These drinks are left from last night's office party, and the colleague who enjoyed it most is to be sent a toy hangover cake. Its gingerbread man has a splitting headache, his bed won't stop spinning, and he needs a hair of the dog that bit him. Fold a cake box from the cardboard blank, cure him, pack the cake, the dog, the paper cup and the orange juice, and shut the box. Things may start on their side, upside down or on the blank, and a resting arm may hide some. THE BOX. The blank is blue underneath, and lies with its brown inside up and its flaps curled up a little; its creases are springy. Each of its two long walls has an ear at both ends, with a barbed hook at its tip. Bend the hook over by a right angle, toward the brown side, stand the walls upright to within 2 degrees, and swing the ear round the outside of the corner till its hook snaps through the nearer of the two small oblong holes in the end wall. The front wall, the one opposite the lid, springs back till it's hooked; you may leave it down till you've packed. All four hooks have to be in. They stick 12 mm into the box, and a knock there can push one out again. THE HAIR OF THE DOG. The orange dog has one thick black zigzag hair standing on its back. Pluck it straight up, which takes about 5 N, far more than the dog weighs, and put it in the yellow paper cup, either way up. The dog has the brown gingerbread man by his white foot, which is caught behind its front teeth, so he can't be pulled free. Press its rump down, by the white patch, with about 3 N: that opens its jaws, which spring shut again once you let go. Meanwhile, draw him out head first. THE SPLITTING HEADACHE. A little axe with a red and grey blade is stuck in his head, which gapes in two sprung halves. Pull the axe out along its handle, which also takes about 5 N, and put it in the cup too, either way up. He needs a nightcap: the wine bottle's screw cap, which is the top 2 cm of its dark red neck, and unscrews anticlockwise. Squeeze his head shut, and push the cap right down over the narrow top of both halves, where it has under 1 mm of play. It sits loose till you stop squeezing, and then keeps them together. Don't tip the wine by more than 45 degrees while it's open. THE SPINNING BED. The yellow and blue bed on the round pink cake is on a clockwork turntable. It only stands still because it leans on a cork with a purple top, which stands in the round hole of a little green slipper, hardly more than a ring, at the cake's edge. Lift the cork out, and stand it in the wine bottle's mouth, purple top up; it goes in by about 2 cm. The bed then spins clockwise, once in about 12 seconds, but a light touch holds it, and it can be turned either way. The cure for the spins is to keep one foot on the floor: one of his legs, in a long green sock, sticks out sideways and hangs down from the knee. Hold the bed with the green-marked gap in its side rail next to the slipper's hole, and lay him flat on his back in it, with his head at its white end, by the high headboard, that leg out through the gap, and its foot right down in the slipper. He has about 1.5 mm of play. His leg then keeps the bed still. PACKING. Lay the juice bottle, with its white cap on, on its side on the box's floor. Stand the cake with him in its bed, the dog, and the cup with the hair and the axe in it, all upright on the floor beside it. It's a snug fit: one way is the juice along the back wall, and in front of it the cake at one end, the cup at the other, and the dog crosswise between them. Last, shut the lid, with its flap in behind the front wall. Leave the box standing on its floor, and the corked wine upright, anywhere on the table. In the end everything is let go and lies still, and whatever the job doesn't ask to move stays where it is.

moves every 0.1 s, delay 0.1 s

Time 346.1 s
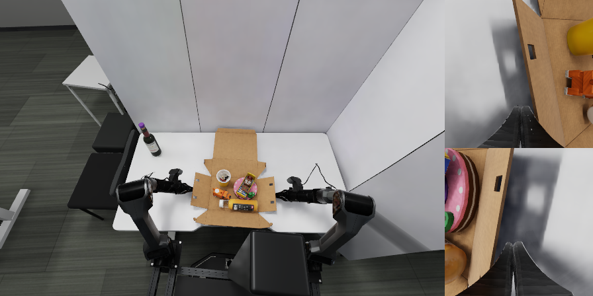C557 R560746339436572528577563514000 L453745348566573518574438476000

R482484504500505487500 L517483503501495514500
R480477504500506486500 L521477502501494515500
R477475504500504486500 L524477501501495515500
R473476505501503485500 L526479501501495515500
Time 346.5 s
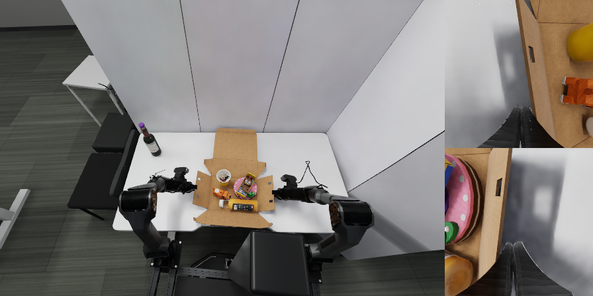C557 R555743340450581531586551506000 L458741348553582522585450480000

R472477506502503485500 L526481501501496515500
R471479506502504485500 L528482502502496515500
R470481507503504485500 L529483504503496515500
R471484508503504487500 L528486505504496513500
